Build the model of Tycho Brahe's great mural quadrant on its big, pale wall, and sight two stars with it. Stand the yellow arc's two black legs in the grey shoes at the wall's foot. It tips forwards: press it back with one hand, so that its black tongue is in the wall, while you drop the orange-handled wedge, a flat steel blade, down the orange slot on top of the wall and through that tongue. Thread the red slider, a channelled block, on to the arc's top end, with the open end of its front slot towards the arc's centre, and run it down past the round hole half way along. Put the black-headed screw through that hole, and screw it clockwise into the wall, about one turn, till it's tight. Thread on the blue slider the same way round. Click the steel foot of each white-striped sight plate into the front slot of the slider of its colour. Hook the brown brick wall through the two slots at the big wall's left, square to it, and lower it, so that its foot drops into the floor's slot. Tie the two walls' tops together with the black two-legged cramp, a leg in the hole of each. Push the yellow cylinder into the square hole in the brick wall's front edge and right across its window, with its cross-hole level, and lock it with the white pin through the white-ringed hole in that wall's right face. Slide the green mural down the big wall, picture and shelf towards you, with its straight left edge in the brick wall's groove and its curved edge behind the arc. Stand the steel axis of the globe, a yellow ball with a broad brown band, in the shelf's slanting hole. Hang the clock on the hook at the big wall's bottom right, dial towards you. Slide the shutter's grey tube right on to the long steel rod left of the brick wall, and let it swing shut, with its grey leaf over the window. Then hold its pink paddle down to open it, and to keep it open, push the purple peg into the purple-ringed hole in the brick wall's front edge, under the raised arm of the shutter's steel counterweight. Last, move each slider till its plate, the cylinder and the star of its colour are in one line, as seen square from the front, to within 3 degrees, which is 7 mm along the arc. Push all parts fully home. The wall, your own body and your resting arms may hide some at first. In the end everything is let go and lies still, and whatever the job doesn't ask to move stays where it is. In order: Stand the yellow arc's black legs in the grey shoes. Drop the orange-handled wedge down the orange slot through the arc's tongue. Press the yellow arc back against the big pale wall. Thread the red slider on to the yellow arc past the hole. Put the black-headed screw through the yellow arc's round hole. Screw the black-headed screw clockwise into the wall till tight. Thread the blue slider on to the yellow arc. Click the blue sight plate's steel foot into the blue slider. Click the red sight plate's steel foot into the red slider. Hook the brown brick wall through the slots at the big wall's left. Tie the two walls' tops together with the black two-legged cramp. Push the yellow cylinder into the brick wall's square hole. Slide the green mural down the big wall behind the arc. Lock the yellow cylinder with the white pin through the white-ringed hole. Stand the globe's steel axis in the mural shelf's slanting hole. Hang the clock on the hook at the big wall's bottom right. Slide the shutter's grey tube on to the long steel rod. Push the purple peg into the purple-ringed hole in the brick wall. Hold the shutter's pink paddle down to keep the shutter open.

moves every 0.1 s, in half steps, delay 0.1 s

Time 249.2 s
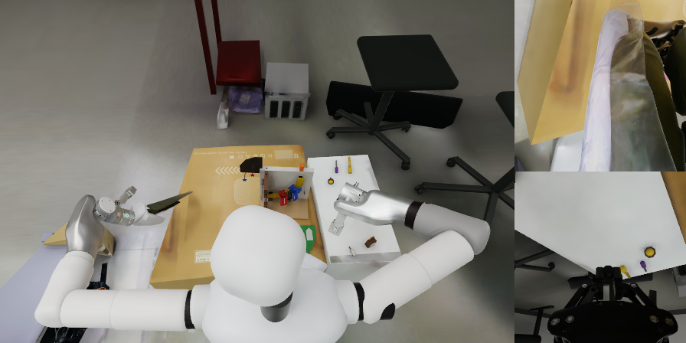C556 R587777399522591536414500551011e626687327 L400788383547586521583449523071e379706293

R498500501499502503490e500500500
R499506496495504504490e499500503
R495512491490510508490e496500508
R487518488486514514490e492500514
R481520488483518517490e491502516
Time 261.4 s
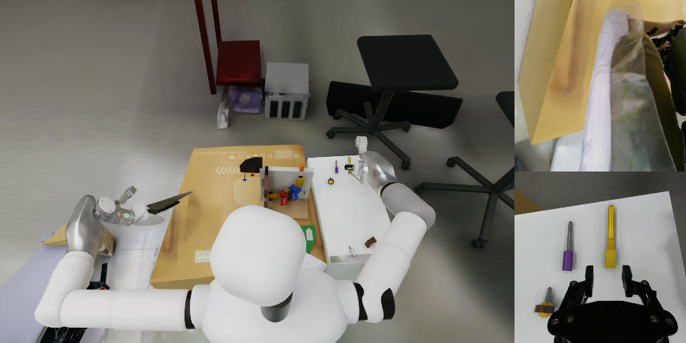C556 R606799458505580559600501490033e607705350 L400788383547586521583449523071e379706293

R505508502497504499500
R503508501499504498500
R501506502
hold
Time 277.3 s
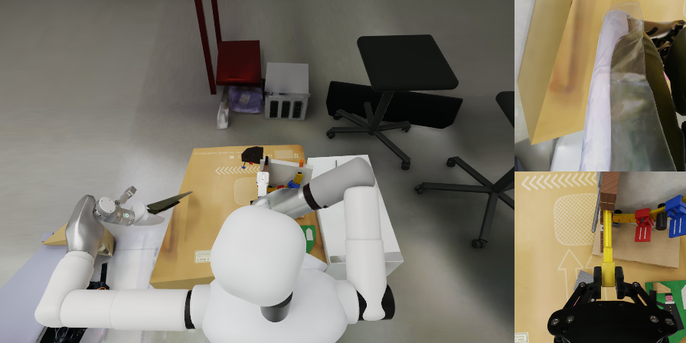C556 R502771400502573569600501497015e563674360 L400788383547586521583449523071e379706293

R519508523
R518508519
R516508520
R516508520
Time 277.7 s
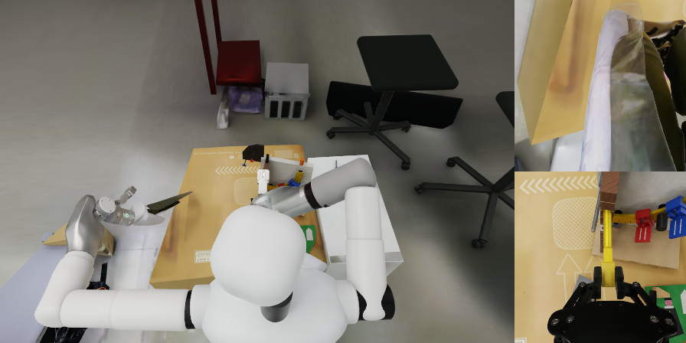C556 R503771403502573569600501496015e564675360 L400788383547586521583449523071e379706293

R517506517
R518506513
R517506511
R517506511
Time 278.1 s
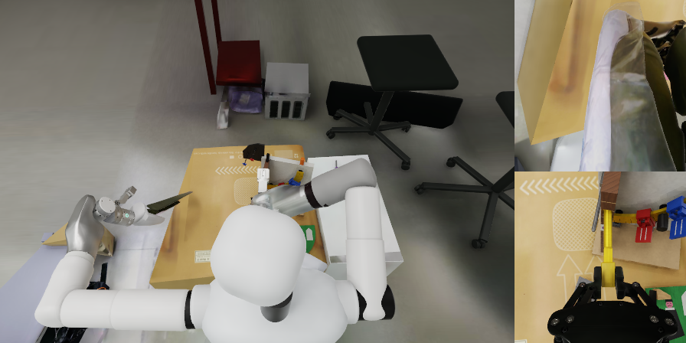C556 R503771404502573568600501496015e565675360 L400788383547586521583449523071e379706293

R517506511
R517506511
R517506511
R517504511
R517504511
R517506511
R516506509
R516506509
R517504511
R519506506497500499490
R522506502491496499490
R523506500489494498490
R521504499489494498490
R517504500493498498490e508482493
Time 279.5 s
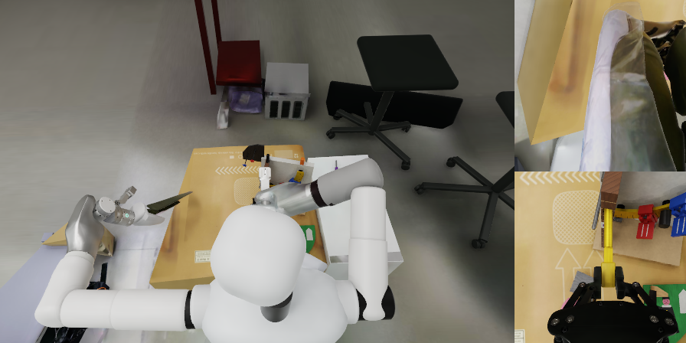C556 R504772402498578563600501502016e568674360 L400788383547586521583449523071e379706293

R515502505e498484494
R514502508
R514502508
R514502508
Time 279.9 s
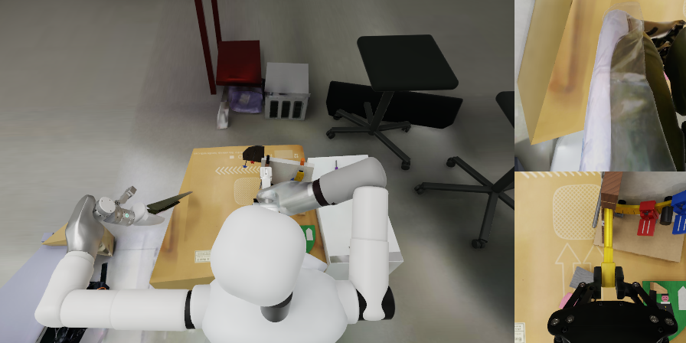C556 R505772402497579562600502502015e569672359 L400788383547586521583449523071e379706293

R513502506
R511502507
R512502508
R512502508
R512502508
R512502508
R512502508
R512502508
R508500510502500499490
R504500511
R504500511
R506500511
R506500511
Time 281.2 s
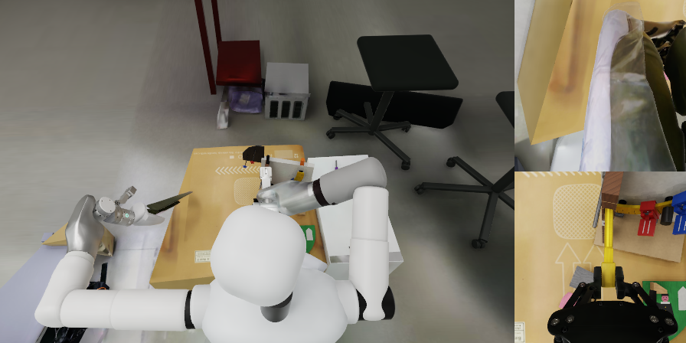C556 R505772402497579562600502503015e569672359 L400788383547586521583449523071e379706293

R506500511
R506500511
R506500511
R506500511
R506500511
R506500511
R506500511
R505500509
R505500509
R506500511
R507500506501500497490
R505500502
R504500499502500495490
R505500496502500493490
R504498499e487486494
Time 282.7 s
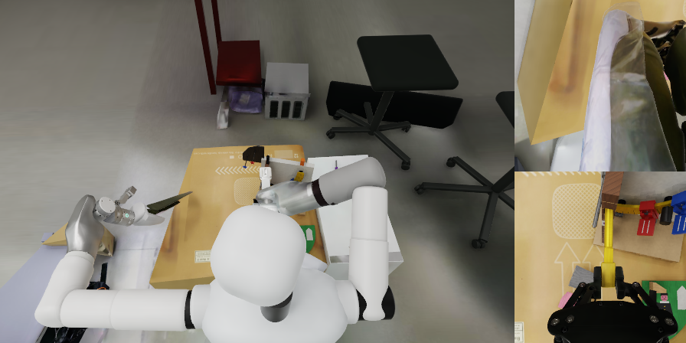C556 R505772401499579562600500503016e568672359 L400788383547586521583449523071e379706293

R503498503e492488495
R504498505
R504498505
R504498505
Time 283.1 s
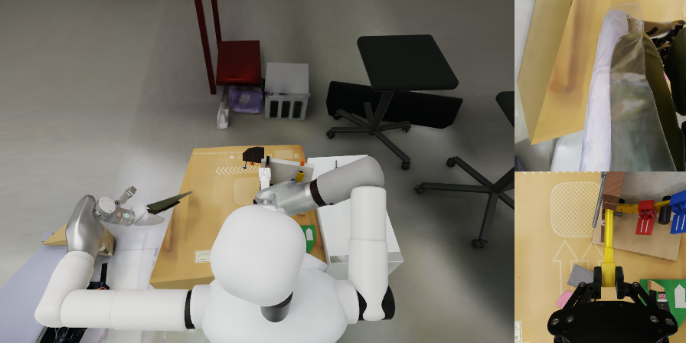C556 R505772401499578562600499503016e567671358 L400788383547586521583449523071e379706293

R504498505
R501500504
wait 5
R502500506501500502490
R504500509
R504502509
R502502506
R503502503
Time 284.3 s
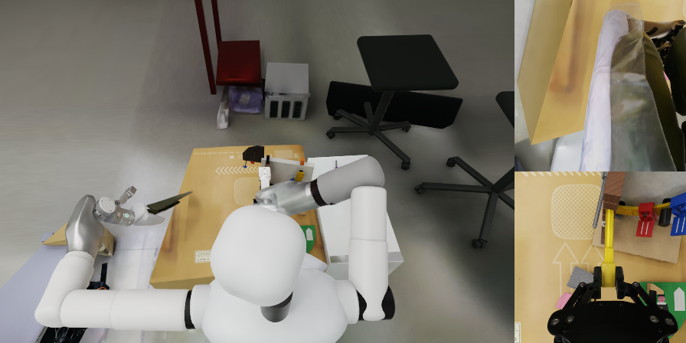C556 R505772402498578562600499504016e567671358 L400788383547586521583449523071e379706293

R503502503
R503502503
R503502503
R503502503
R503502503
R503502503
R503502503
R503502503
R503502503
R503502503
R504506499
R504508494499500503490
R505508496
R506506498
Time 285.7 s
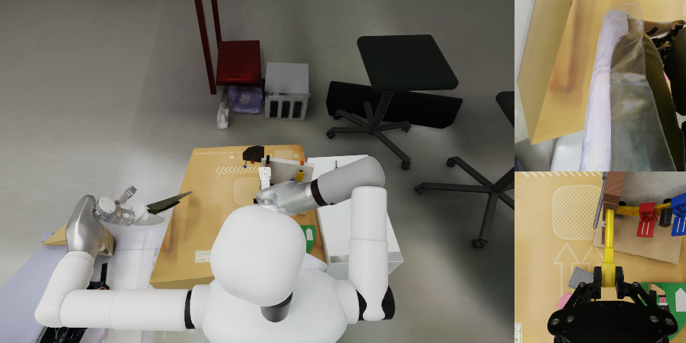C556 R505772402497578563600500504016e568671358 L400788383547586521583449523071e379706293

R506506498
R506506498
R506506498
R506506498
R506506498
R506506498
R506506498
R506506498
R506506498
R506506498
R504506499
R503504501
R501504504
R500502506
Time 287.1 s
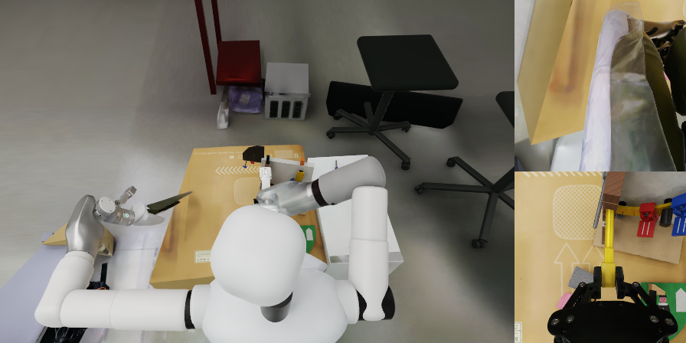C556 R505772402497578563600500504016e568671358 L400788383547586521583449523071e379706293

R499500509
R500502506
R501502504
hold
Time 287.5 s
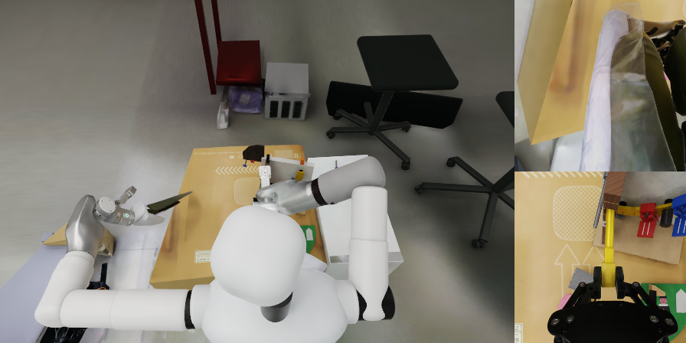C556 R504771403497578562600500504016e568671358 L400788383547586521583449523071e379706293

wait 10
R500502506500504500490
R498502511
R499502509
R499504503
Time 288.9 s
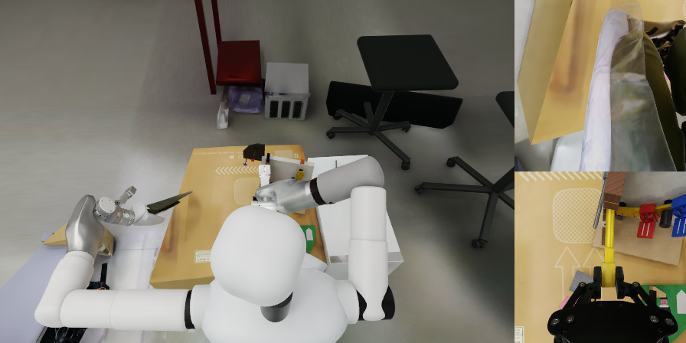C556 R504771404498578563600500502016e567671358 L400788383547586521583449523071e379706293

R500504500
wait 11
R499504503
R498504505498502501490
R498502507500504500490
R498504507
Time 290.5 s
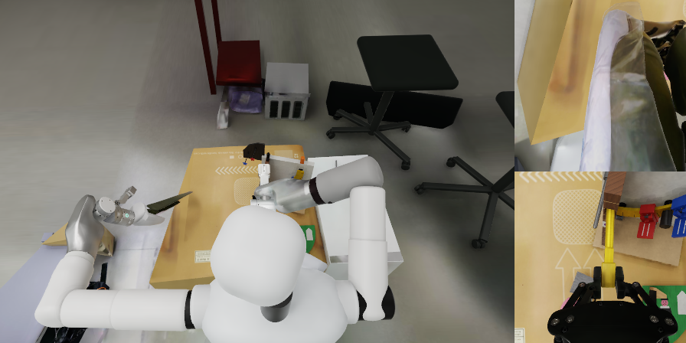C556 R504771405499578563600500501016e566671359 L400788383547586521583449523071e379706293

R500504504
R501504502
hold
hold
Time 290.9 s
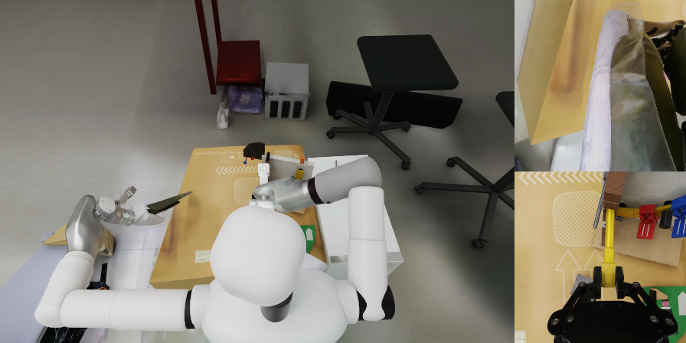C556 R503771406499578563600500501016e565671359 L400788383547586521583449523071e379706293

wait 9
R499504498498504501490
R497506497496506501490
R495506493496508500490
R495508491496508500490
R495508491494506500490
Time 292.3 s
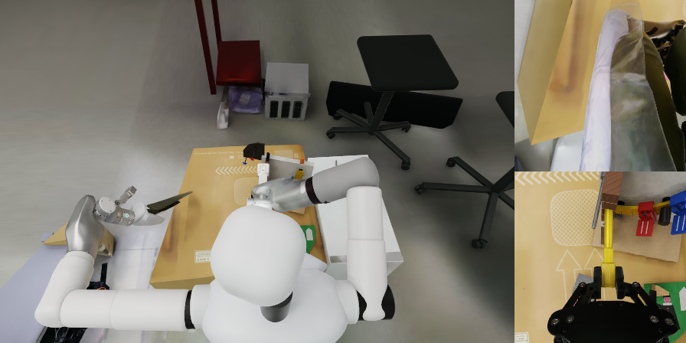C556 R503772405503579561600500496015e564672359 L400788383547586521583449523071e379706293

R495508491494506500490
R494508489494506500490
R491510488496506500490
R491510486496510500490
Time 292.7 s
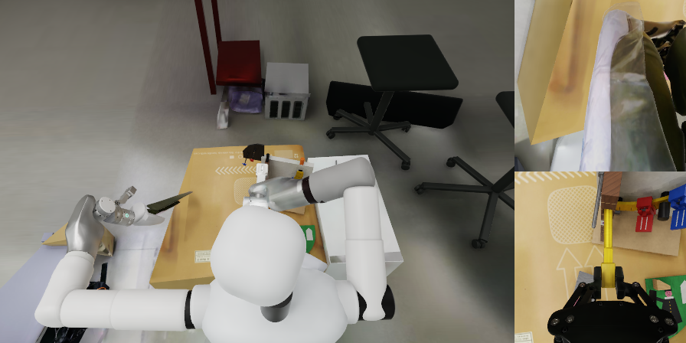C556 R502772404506580559600499492015e561672359 L400788383547586521583449523071e379706293

R490508485496512501490
R487508483496512501490
R485508482496512501490
R490508485496508501490
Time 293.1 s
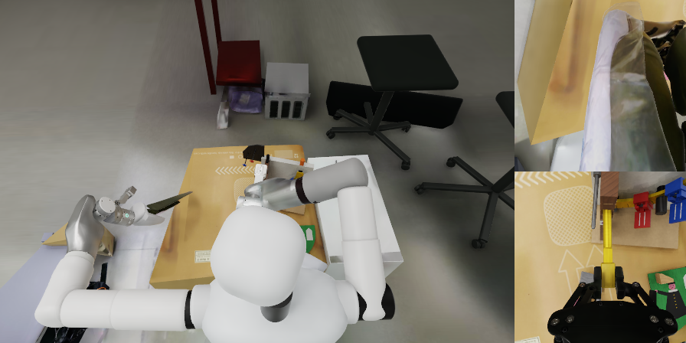C556 R501772404511580559598500482015e557672359 L400788383547586521583449523071e379706293

R489508483496504500490
R489506481496506501490
R490506480e498514505
R490506480496502501490e503518507
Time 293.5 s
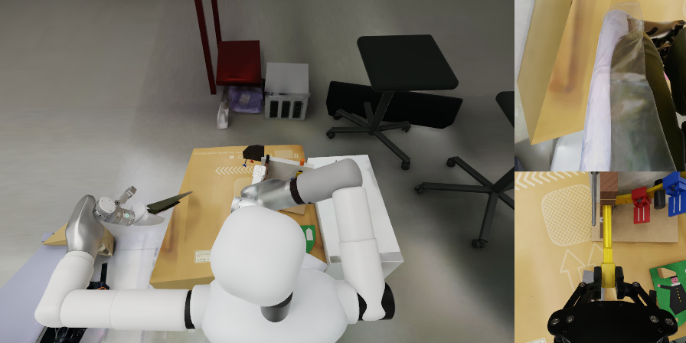C556 R500772403514580559598499479015e554673359 L400788383547586521583449523071e379706293

R490508478494504502490
R490508480494502502490
R492508484
R493508486
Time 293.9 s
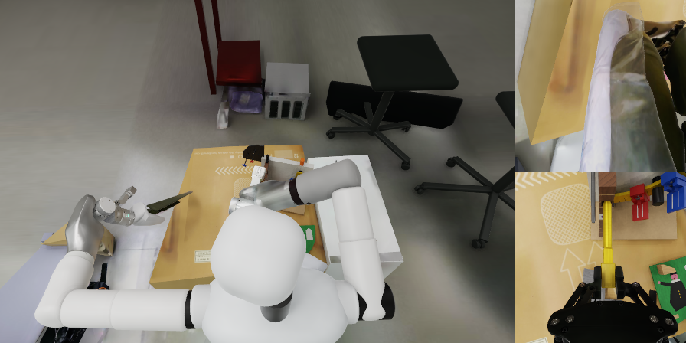C556 R499772402515580558597499477015e554674359 L400788383547586521583449523071e379706293

R493508486
R493508486
R495508487
R495508487
R496506491
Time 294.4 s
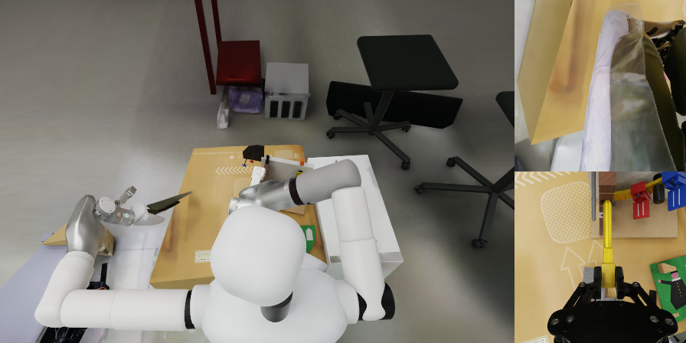C556 R499772401514581557597499477015e554674359 L400788383547586521583449523071e379706293

R495504491
R496504491
R497504493
R498504494
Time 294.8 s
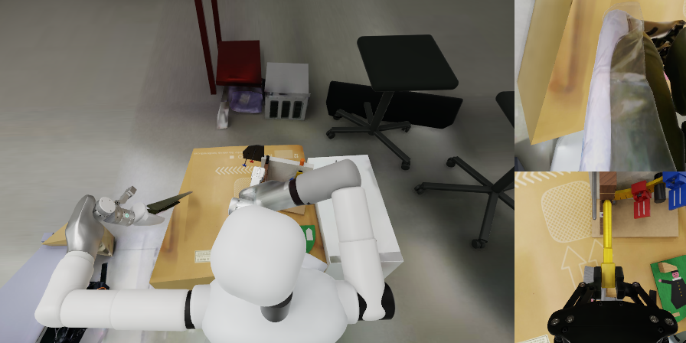C556 R498772401514581557597500477015e554674359 L400788383547586521583449523071e379706293

R498504494
R498504494
R498504494
R498504494
R498504494
R499502496
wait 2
R500502500496500501490
R500504500494500502490
R503502507
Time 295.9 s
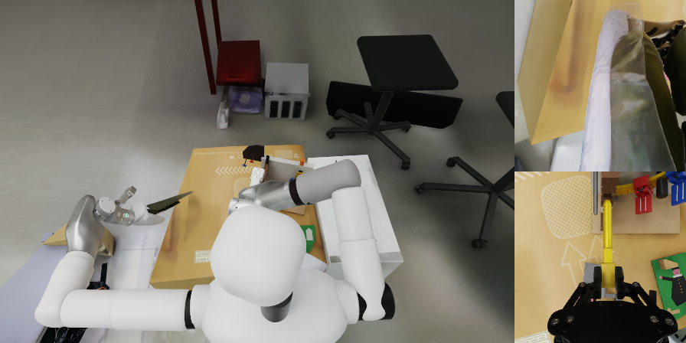C556 R498773400513582555597500477015e554675359 L400788383547586521583449523071e379706293

R504500509
R504500509
R503500507
R503500507
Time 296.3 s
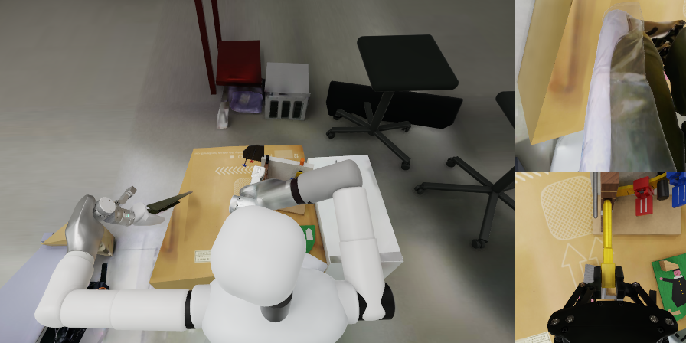C556 R498773401513583555597500477015e555675360 L400788383547586521583449523071e379706293

R504500509
R503500507
R503500503
R503500503
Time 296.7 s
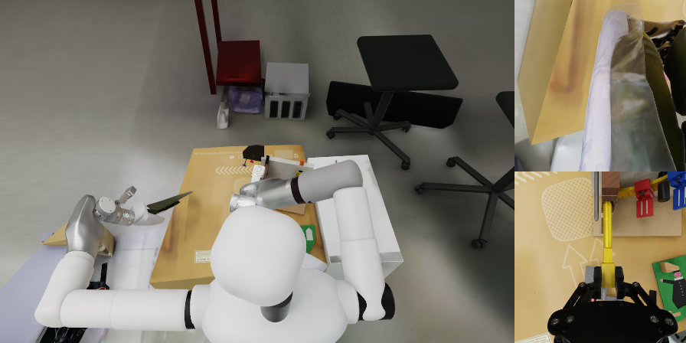C556 R498773402513583555597500477015e555676360 L400788383547586521583449523071e379706293

R503500503
R503500503
R503500503
R503500503
R503500503
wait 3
R501502504
R503502507
R504502511
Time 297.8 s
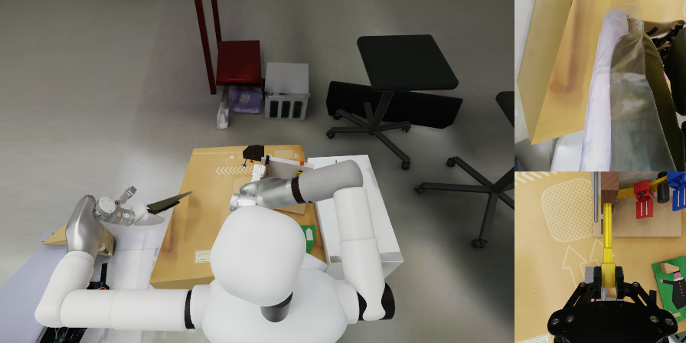C556 R498773403513583555597500477016e556676360 L400788383547586521583449523071e379706293

R504500511
R504500509
R504500509
R502500506
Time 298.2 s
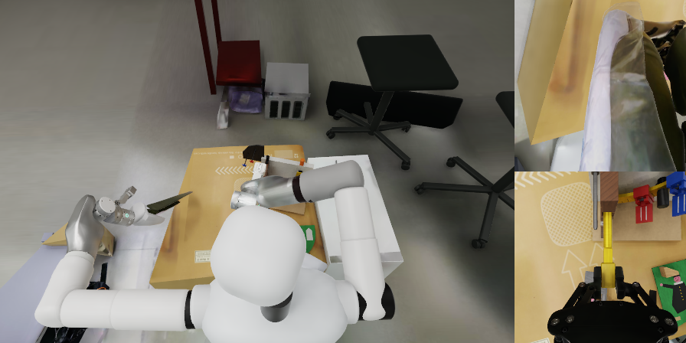C556 R499773405513583555597500477016e557677360 L400788383547586521583449523071e379706293

hold
hold
hold
R501500508
R503500514
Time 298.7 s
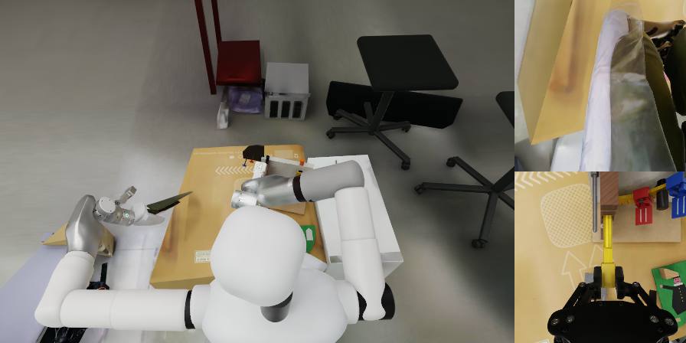C556 R500773406513583555597500477016e557677361 L400788383547586521583449523071e379706293

R504500518
R505500519
R506500521
R507500523e494492496
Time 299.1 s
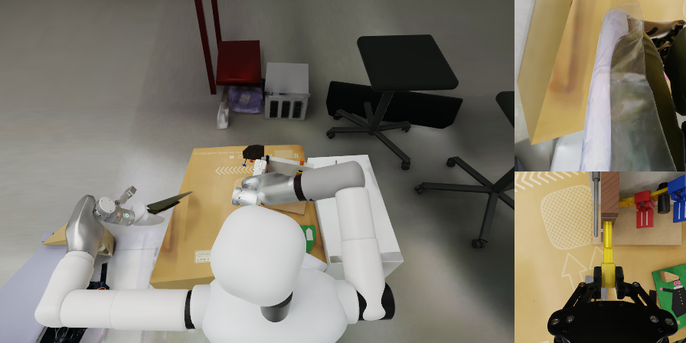C556 R499773408512583554598500478016e557677361 L400788383547586521583449523071e379706293

R510500522e492488495
R513498523
R514498525
R514498527
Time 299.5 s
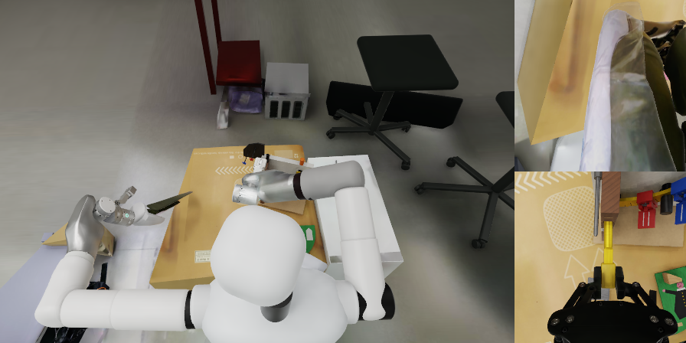C556 R499773410511584553598501478015e557677360 L400788383547586521583449523071e379706293

R515498522
R515498518
R515498516e495492498
R515498516e495492498
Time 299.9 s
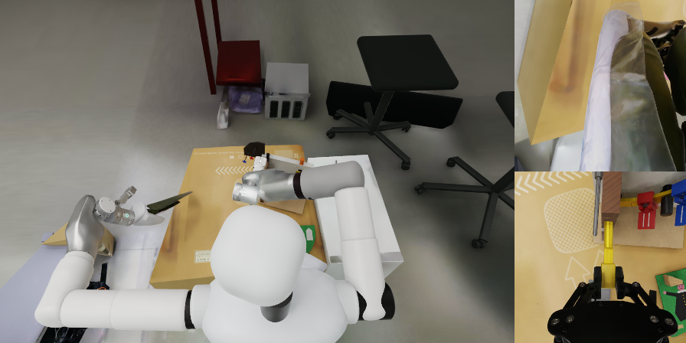C556 R499773411511584553598501478015e557677360 L400788383547586521583449523071e379706293

R516498515
R516498515
R516498515
R516498515
R516498513
R516498513
R516498515
R516498515
R516498513
R516498513
R511498511
R507498508501500497490
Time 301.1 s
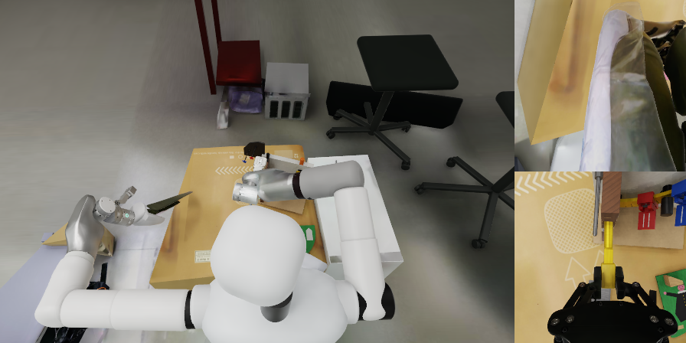C556 R499773411511584553598501478015e556676360 L400788383547586521583449523071e379706293

R504498505
R501498502500500500490
R501498502501500502523
R503498503502500499523
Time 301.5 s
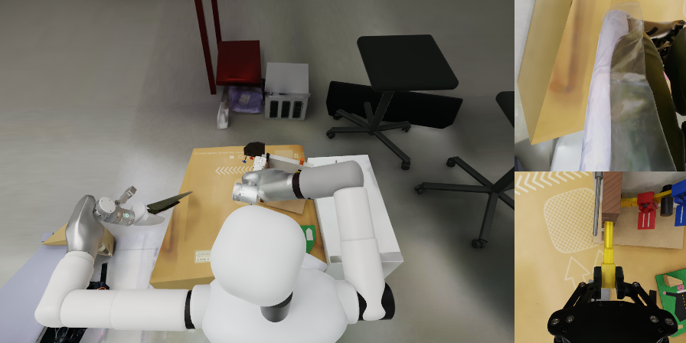C556 R499773411511584553598501478018e556676360 L400788383547586521583449523071e379706293

R503498503502502499519
R499500498500500500505
hold
hold
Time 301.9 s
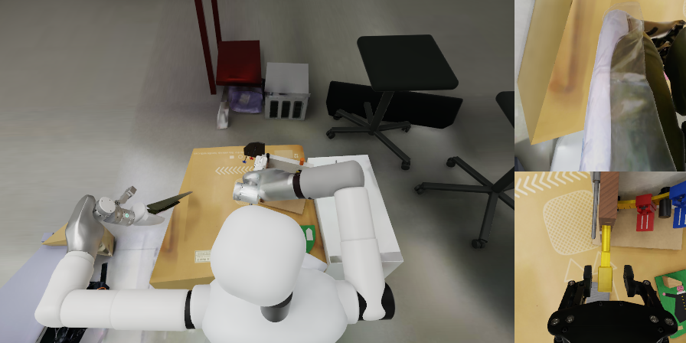C556 R500773411511584553597501478037e556676360 L400788383547586521583449523071e379706293

hold
R499482496
R500464496
R510452503501498502500
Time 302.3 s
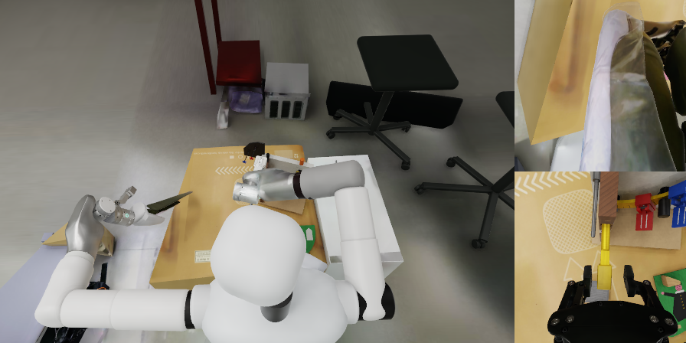C556 R500770411512584553598500478037e558674359 L400788383547586521583449523071e379706293

R517452506501494504500e530456484
R536460523501486508500e562458483
R554466535502478510500
R546480526500490506500
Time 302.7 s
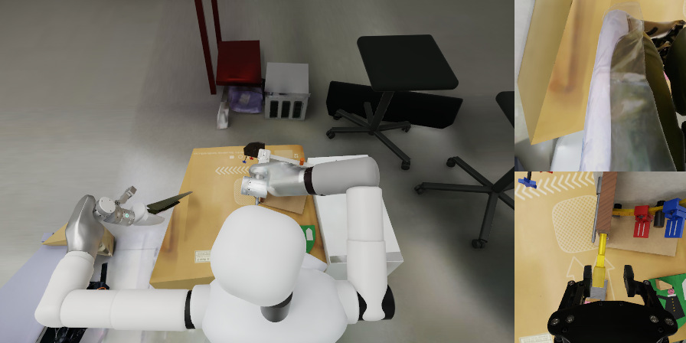C556 R505763414501584554599506490037e567667357 L400788383547586521583449523071e379706293

R542482521500490506500
R541480525501482508500e557470475
R552478532501484508500e559474474
R542482527501484504500
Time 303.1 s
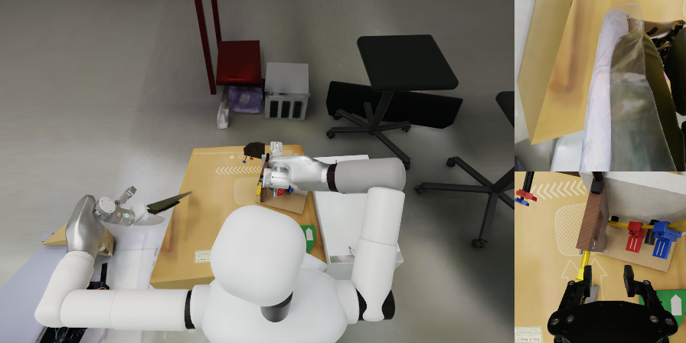C556 R513759419490584554599511501037e579664353 L400788383547586521583449523071e379706293

R534488523500482504500
R532486522501482502500
R535488525500480500500e547510489
R529488526500476500500e548518493
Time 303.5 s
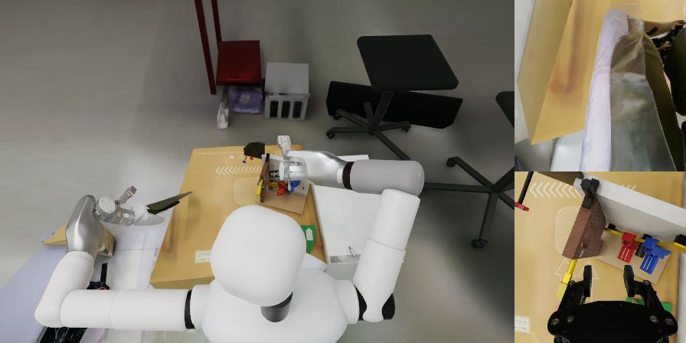C556 R518757423481584551598512517037e586662350 L400788383547586521583449523071e379706293

R525492527499476503500
R522494526500474500500
R528496528500472496500
R524494530500470496500e529528502
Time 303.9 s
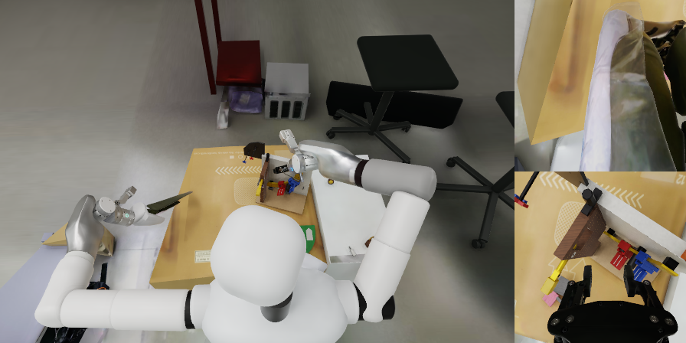C556 R522757427471585545592512537037e593665349 L400788383547586521583449523071e379706293

R522494530502466493500e531538508
R517500528499466496500
R515500529500466494505
R513500529502464493505
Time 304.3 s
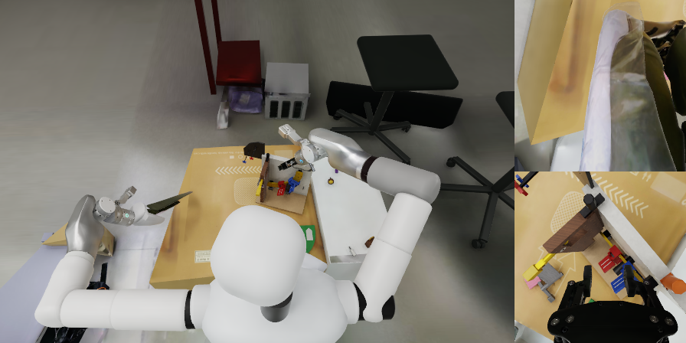C556 R526756432464586536579508560039e595670350 L400788383547586521583449523071e379706293

R509504524499468492500e498536518
R510506522499472492500e498540518
R503502520500472496500
R506502521500474496500
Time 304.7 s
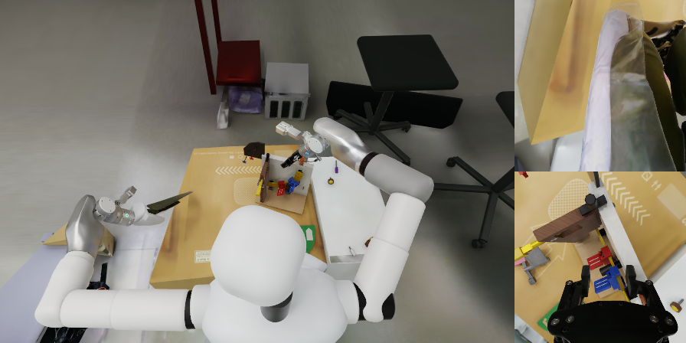C556 R528757436461588527563504577042e593675354 L400788383547586521583449523071e379706293

R503502520500472496500
R503502520500472494500
R503502520502476493500
R500502517502480495500e477526517
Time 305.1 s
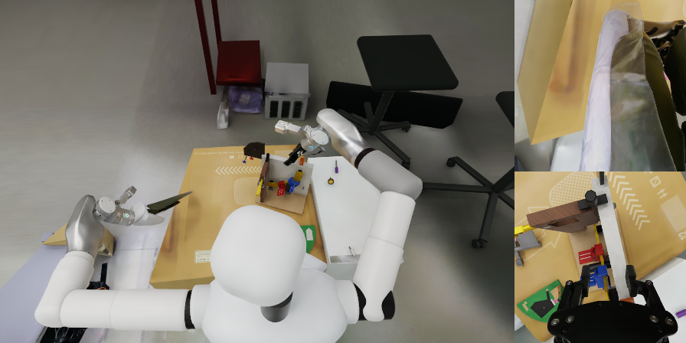C556 R529757440460590519546502589042e588679357 L400788383547586521583449523071e379706293

R500502513500482496500e480524514
R498500511499482498500
R499500513499482498500
R499502513501482497500
